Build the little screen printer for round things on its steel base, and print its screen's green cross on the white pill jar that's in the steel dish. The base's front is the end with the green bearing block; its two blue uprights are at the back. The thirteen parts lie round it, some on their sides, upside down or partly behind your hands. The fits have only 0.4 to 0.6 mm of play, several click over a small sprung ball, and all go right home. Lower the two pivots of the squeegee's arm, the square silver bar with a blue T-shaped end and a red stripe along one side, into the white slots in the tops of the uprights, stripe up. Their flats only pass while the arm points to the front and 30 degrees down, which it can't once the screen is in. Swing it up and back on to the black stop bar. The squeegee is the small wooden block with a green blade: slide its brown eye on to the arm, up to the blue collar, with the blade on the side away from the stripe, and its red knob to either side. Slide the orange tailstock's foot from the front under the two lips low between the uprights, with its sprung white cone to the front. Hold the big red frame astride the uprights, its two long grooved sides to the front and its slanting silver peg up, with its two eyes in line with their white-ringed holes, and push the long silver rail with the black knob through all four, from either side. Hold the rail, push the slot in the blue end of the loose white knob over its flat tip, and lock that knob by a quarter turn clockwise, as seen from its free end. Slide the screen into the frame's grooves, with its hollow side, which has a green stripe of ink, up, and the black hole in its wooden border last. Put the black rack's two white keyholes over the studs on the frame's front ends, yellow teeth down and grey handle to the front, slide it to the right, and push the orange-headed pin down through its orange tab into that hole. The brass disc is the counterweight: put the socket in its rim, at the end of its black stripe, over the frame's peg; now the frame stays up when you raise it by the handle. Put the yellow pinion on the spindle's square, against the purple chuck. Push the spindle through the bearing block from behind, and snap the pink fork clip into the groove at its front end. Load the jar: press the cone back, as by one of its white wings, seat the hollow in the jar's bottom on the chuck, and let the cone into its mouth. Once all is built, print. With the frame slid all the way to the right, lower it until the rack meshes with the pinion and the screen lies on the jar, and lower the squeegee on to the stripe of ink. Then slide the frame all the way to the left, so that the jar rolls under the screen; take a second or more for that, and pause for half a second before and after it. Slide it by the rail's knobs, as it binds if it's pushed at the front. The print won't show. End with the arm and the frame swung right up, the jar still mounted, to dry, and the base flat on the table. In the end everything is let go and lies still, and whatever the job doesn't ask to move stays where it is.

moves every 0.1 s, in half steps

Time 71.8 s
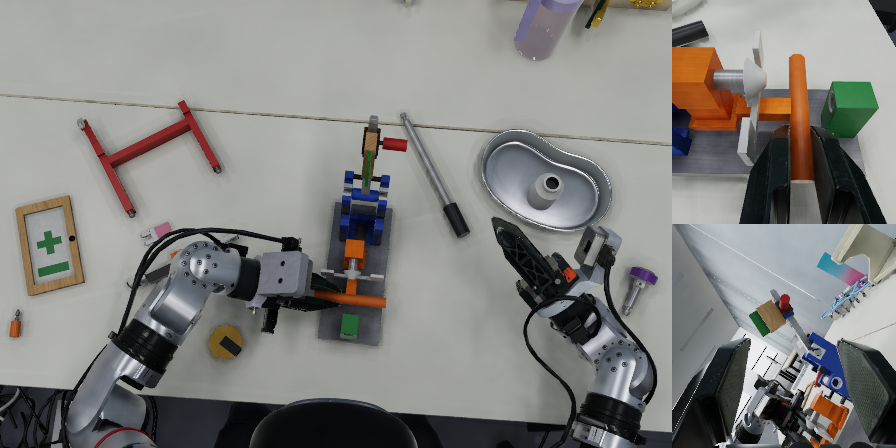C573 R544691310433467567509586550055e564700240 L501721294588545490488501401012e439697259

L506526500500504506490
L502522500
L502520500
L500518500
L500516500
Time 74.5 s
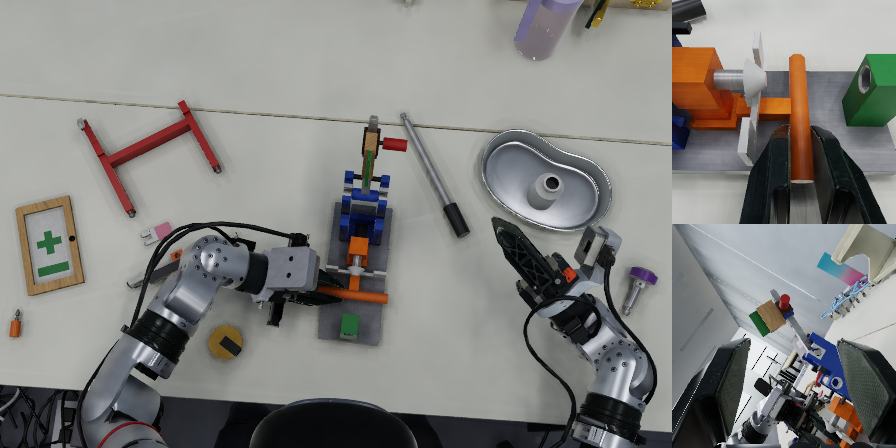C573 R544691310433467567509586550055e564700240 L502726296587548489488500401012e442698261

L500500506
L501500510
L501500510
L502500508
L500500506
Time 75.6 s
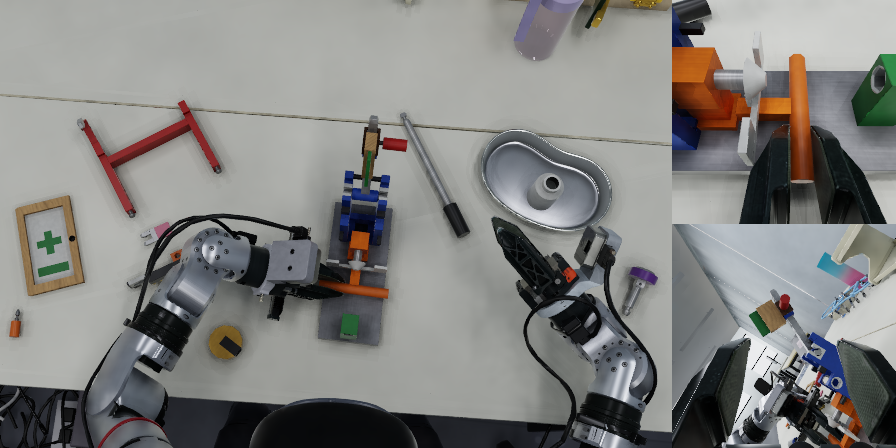C573 R544691310433467567509586550055e564700240 L502726299587548488487499401012e444697263

L502496530502494500490
L499496528
L499498524
L499498520
L497496516
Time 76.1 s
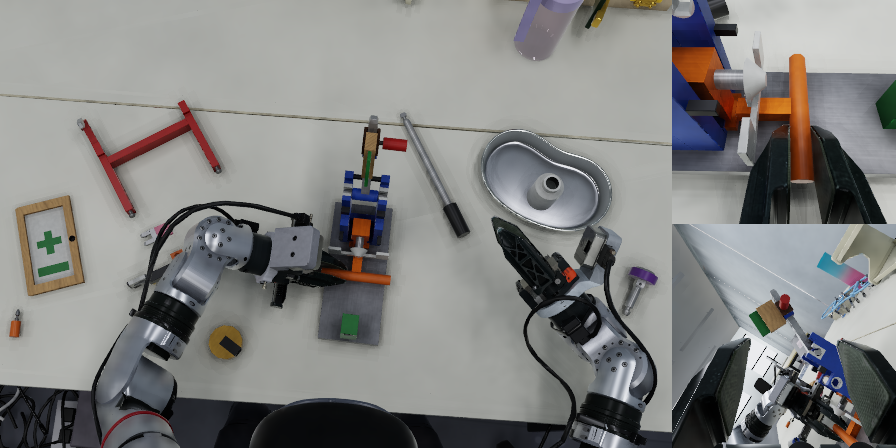C573 R544691310433467567509586550055e564700240 L503726302587548489488499401012e446696266

L497496516
L497494520504496500490
L497494518506496500490
L497494514506496500490
L497494514506496500490
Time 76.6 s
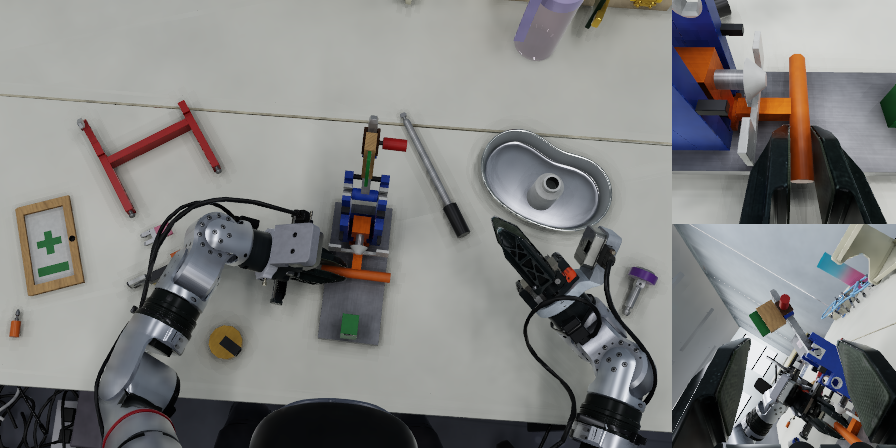C573 R544691310433467567509586550055e564700240 L503726303587548489488499401012e447696267

L497494514504494500490
L498496508502496500490
L500500502500500500490
L500502498
hold
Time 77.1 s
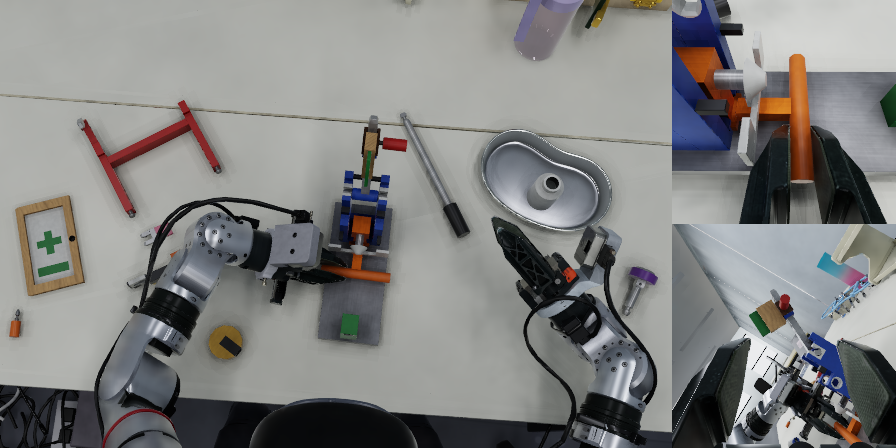C573 R544691310433467567509586550055e564700240 L503726303587548489487499401012e447696267

hold
hold
hold
R498496502500500494500 L500500498498500500514
R498494502499500486500 L500500498498500500507
R494496508496500470500 L496498498
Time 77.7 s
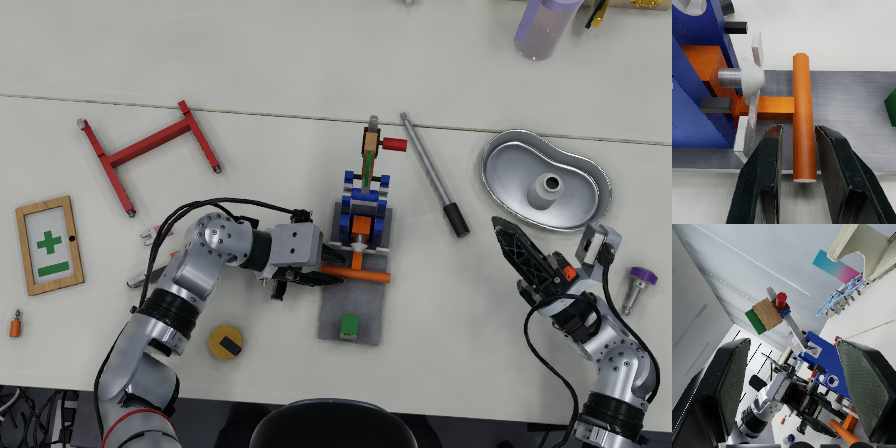C573 R543691311431472567514586550055e565700240 L503726304587548490488500401019e446696267

R493500514496500460500 L494496494
R489512521496500456494 L492494496
R487526525496502454494 L492492496
R487536527494502452491 L472480497500502498500
R489538529493502450494 L452468500
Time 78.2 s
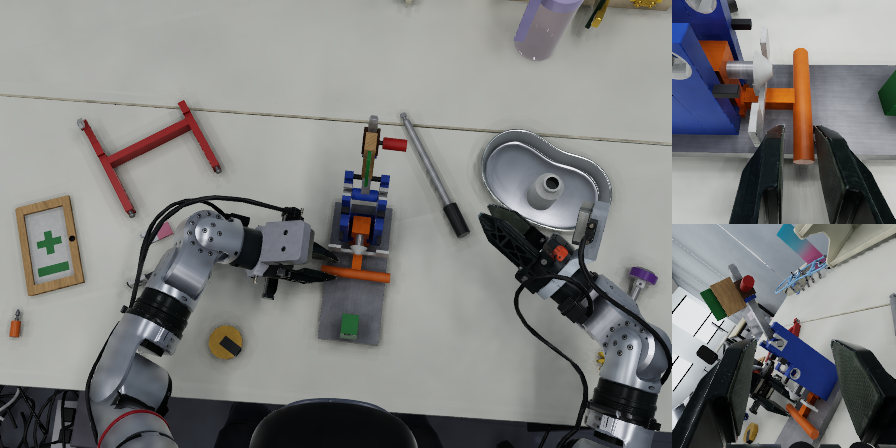C573 R541694315427498568541578547046e568696244 L499724304587549491489501401018e444695266

R489540529493502450490 L438458497491492488500
R489544529494502452493 L437454491483482479500
R489544529496502452490 L437450487479474473500
R492544530496502452493 L439444487479472471500
R495530520496502466500 L462456492487482479500
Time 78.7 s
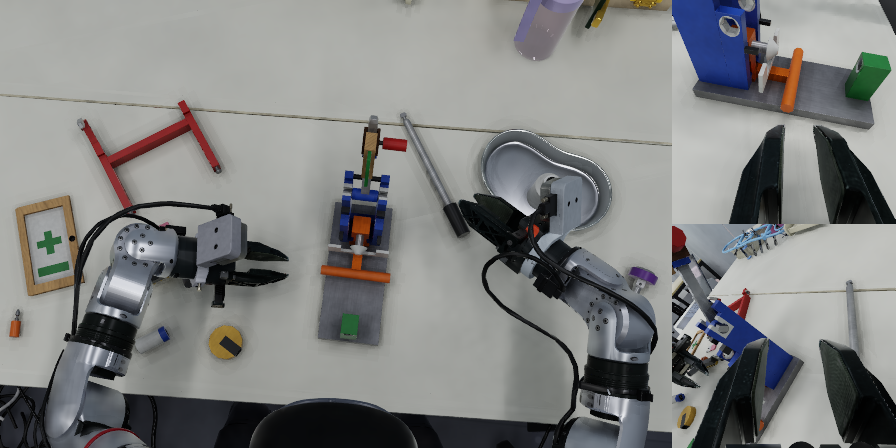C573 R538703322431525568565561544032e568693249 L484716303593537501505489401018e434693258

R497530520496502466500 L460456492487482479500
R495536524496502462500 L449454489485480477500e464478464
R497528520498502470500 L455464488487484481500e468478470
R497532520496502468500 L457458490487482477500
R495536524496504462500 L449456487485478475500
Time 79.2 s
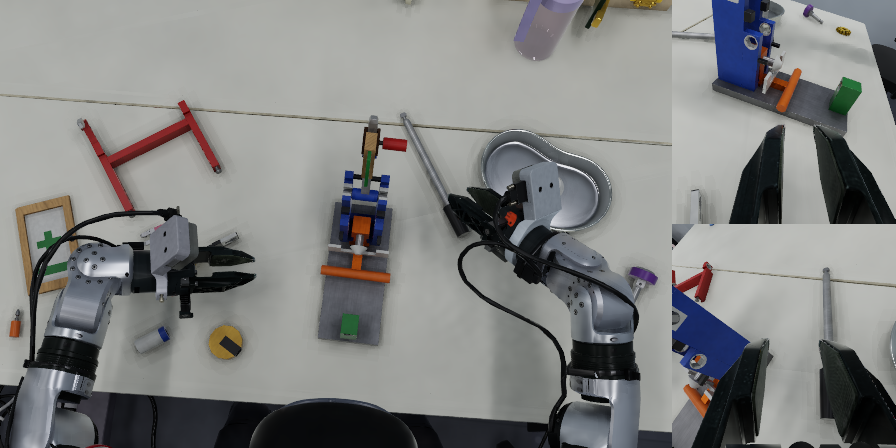C573 R536709326439542567578545543032e567692254 L474708301596525511517478404018e428689251

R495528520496502470500 L455464490487482481500
R497532520496502468500 L456458492489482479500
R499532524496502464500 L451458490487480479500
R499526522496502470500 L455466490487482483500
R501528518497504472500 L464466494489484483500
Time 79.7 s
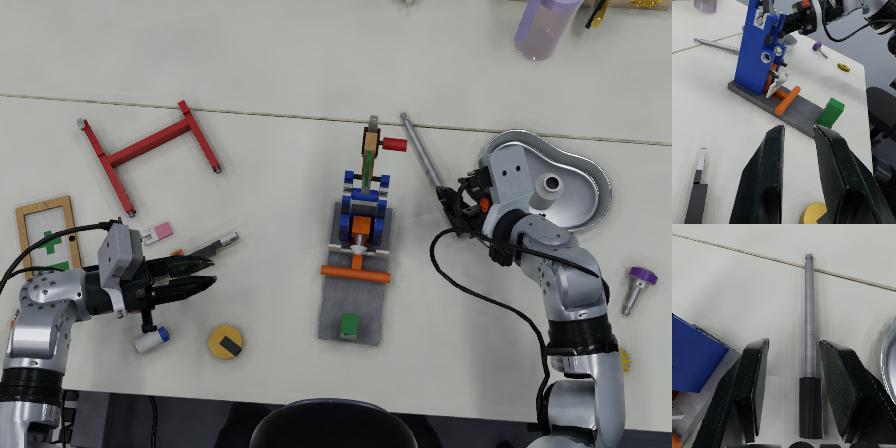C573 R535715330450557566587527542032e564690259 L465702299596514524527465410018e423686243

R501526516497504474500 L464470494491484484500
R499520518499502474500 L464472492489484485500
R501516516499502476500 L470474496493488486500
R503510512499502484500 L478480497496492490500
R503510510499502484500 L480486497494492492500e493484486
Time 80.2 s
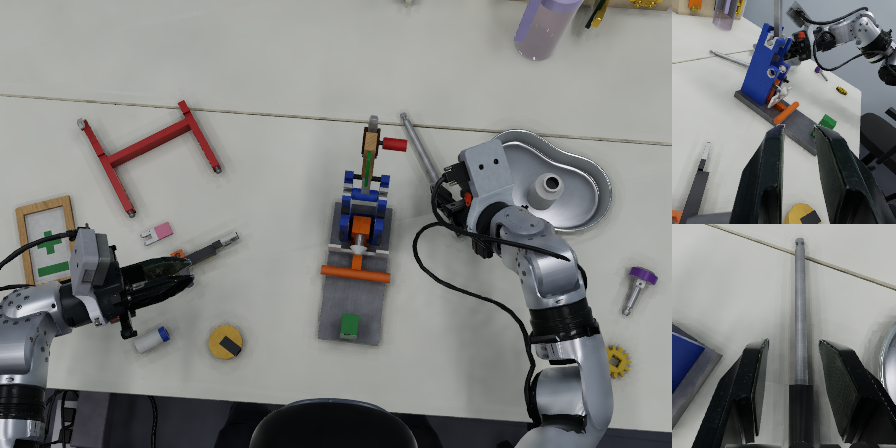C573 R534719332460565565590515540032e561690263 L459697298594507532532458415018e422684239

R501510512499502482500 L480488495492490490500
R499510514499500480500 L480488495491488488500
R501510514499500480500 L482486495493488488500
R503512514499502480500 L482484497494488490500
R501510512499502484500 L484486497496490492500
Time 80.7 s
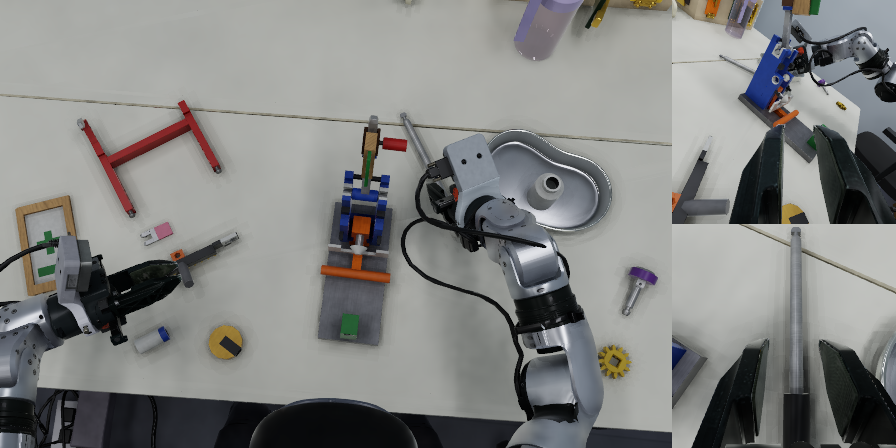C573 R533722334468570564591505541032e559689266 L456696297592503540536451421018e421682236

R503504510501502490500 L488490499498494494500
R504498508502502494500 L492494498
R502494508 L494496498
R502494506 L494496498
R500494506 L494498496
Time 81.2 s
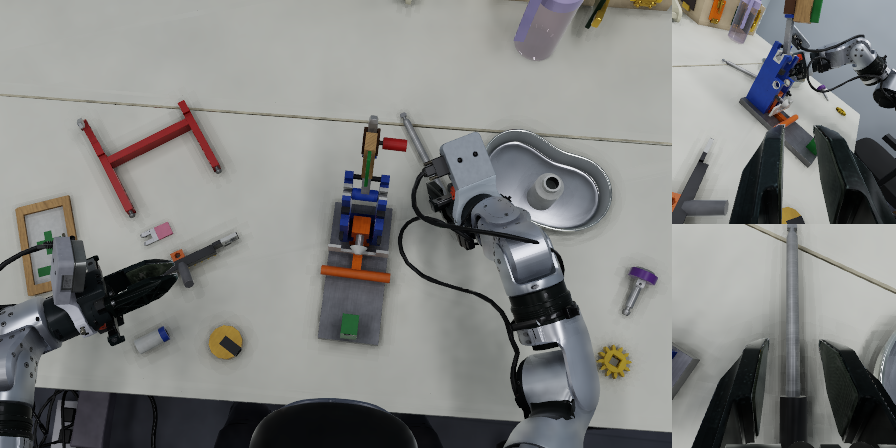C573 R533722335470571564592503540032e558688267 L456695297591502541537450422018e421682236

R500496504 L494500496
R500496504 L496500498
hold
hold
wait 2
R499510512
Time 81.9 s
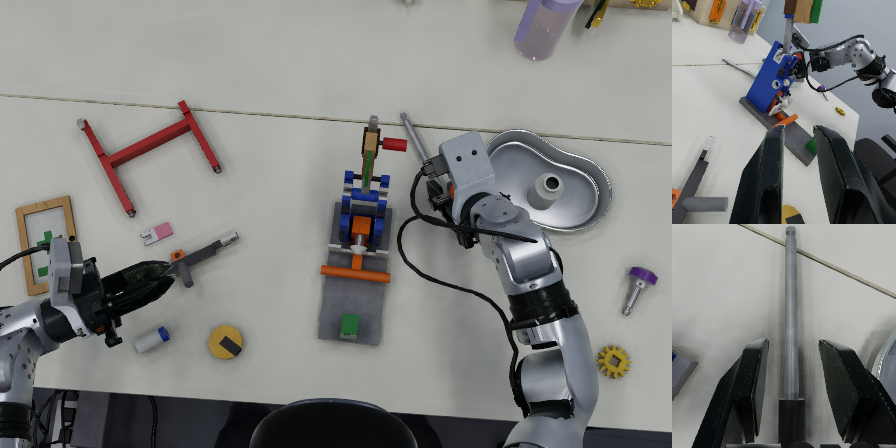C573 R533722336471571564592501540032e557688267 L455695297591502541537449422018e421681235

R497520522
R495526528
R497530528502500498500
R497526522
R499522516
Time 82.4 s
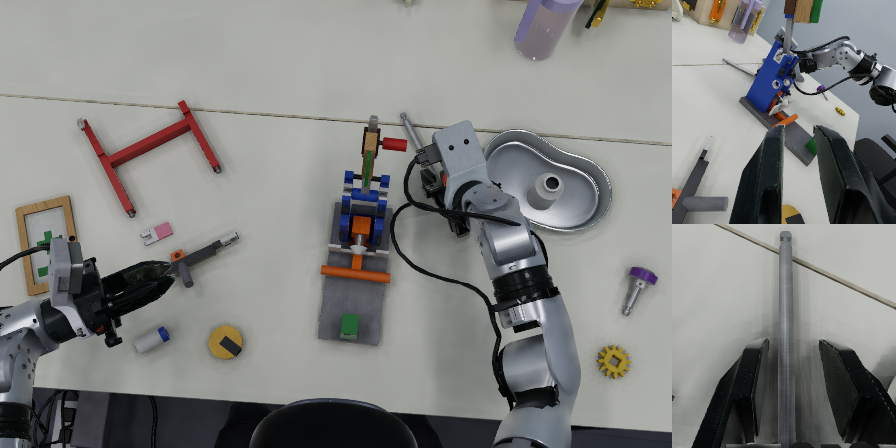C573 R532727341472570565592501539032e553687270 L455695297591502541537449422018e421681235

R499516510
R498512508
R498508506
R498504504
R498502502
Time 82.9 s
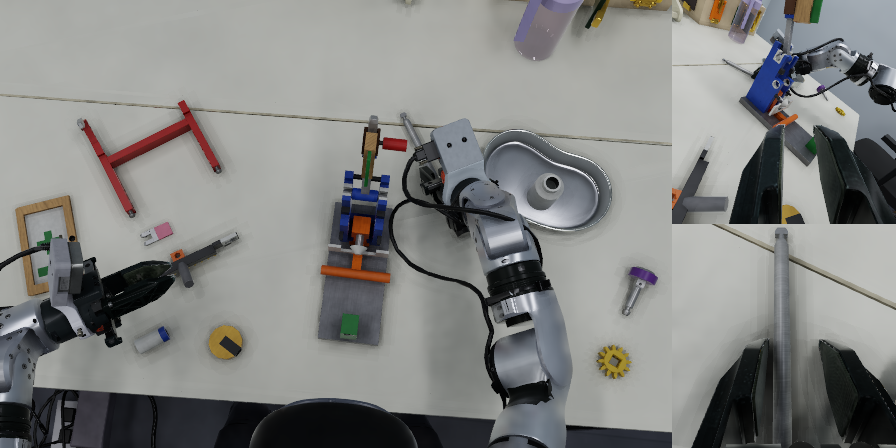C573 R532729343472570565592501539032e551687272 L455695297591502541537449422018e421681235

hold
R496500500500498500468
R496500500500498500468
R496500500500498500482
R498500500500498500490
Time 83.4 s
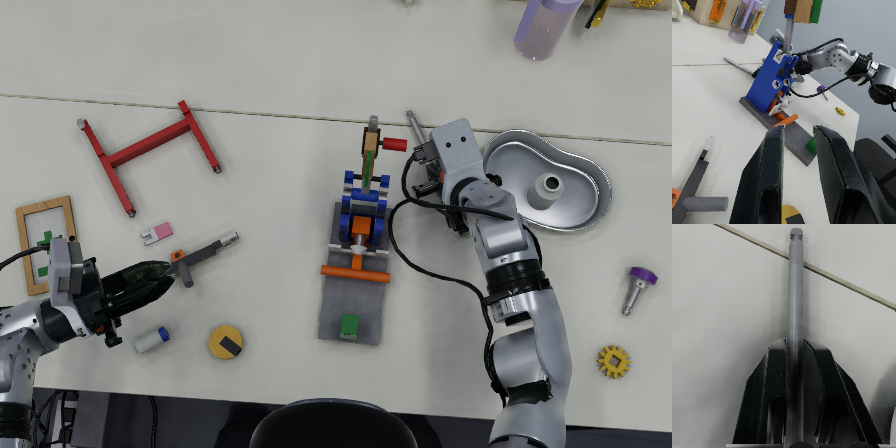C573 R532729343472571565592501539010e550687272 L455695297591502541537449422018e421681235

R498500500500500500490
R500500500500500500490
R500492500
R500484500
R500462500
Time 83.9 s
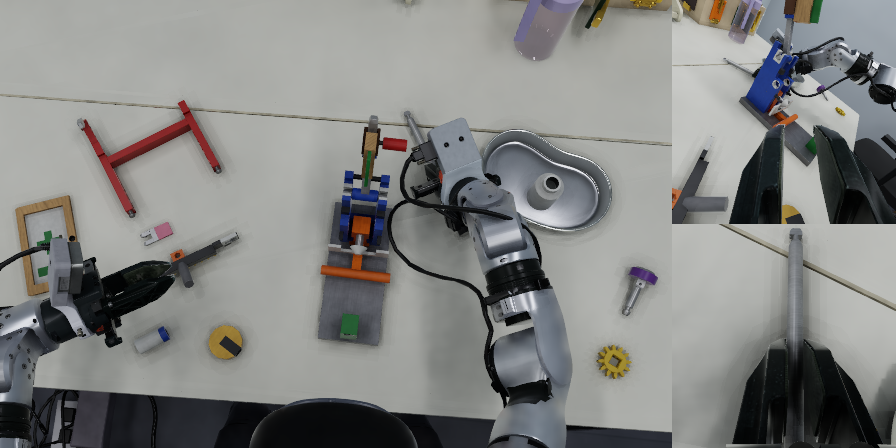C573 R532728342472571564592500540010e551686272 L455695297591502541537449422018e421681235

R502444502
R498458500
R498480498
R500494500
R500494500
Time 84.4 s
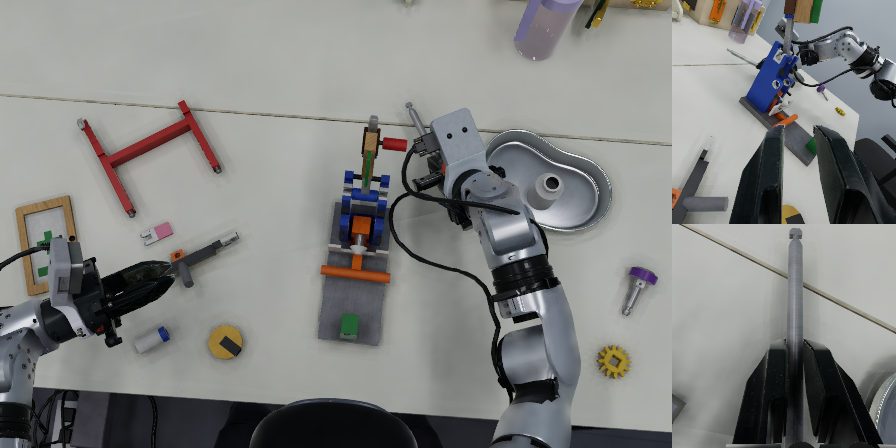C573 R531722342472571565592500540010e552685272 L455695297591502541537449422018e421681235

R502496500
R502494502
hold
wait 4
L498496502498494502500
L498492504496488506500
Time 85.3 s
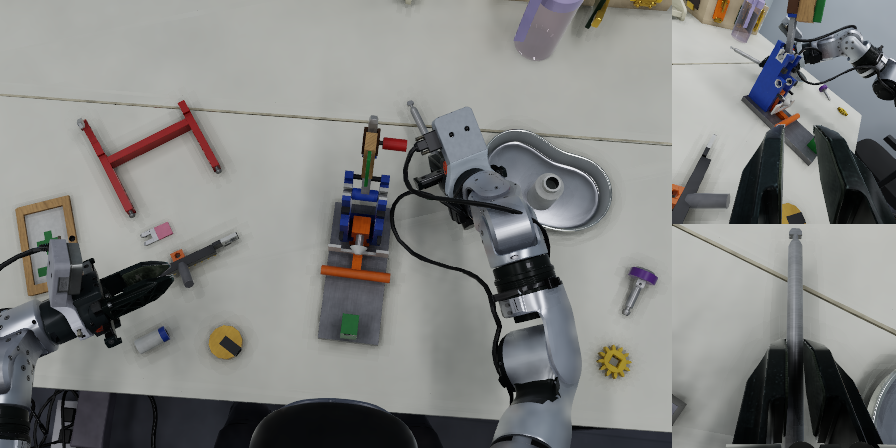C573 R532721343472571565592501540010e552684272 L454695297590504544539449423018e421681234

L495492512495476510500
L491496522495468514500
L486504531495462518500
L484510535495460518500
L480516535495460518500
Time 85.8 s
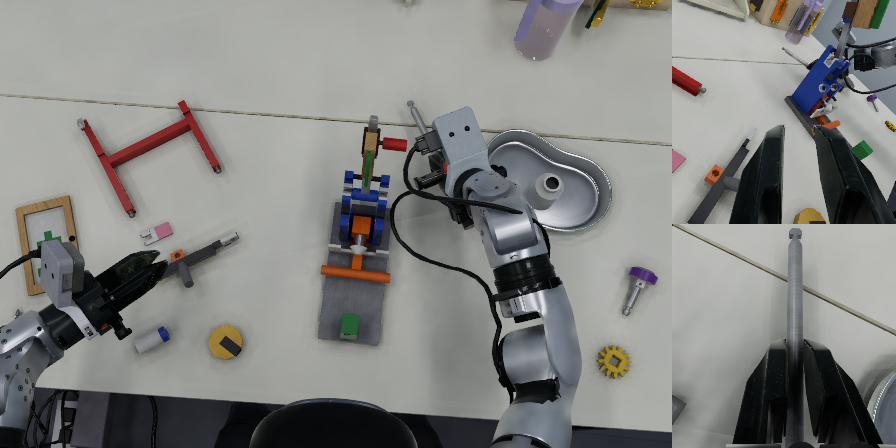C573 R532721343472571565592501540010e552684272 L451697302574518565564452440018e420678229

L478522535493460518500
L476528537493460518500
L476530537493460518500
L476534537491460516500
L476538535491460516500
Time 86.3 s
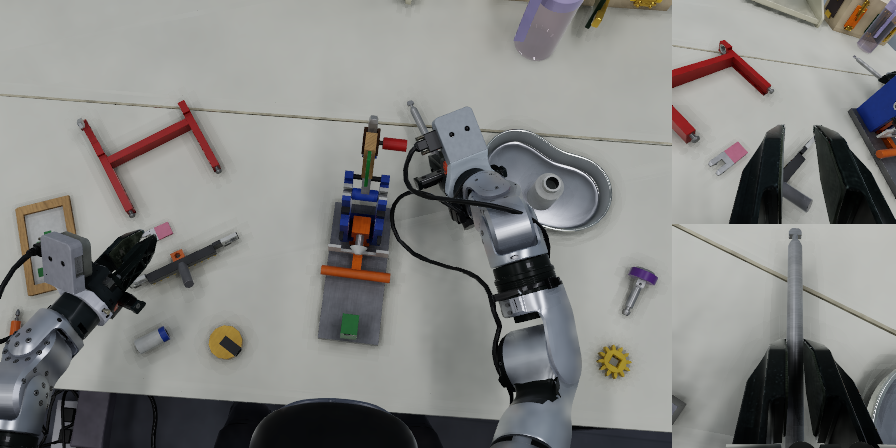C573 R532721343472571565592501540010e552684272 L445703311547531583586461466018e421680229

L476540535491460516500
L474542533491460518500
L474542533491460520500
L474544533489460523500
L474544533489460523500
